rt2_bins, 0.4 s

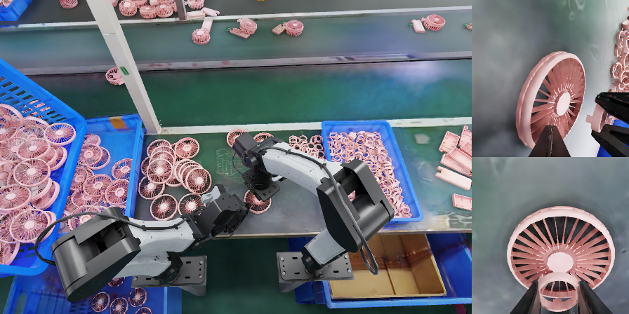R 211 -62 54, 1 2 -100, -81 -59 -2, 26. L 179 -22 33, 53 -58 -62, 39 -48 79, 0. Camera -119 3 825, 52 0 -86, -3 -100 -2

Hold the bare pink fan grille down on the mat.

0 128 128 128 128 128 128 202 128 128 128 128 128 128 255
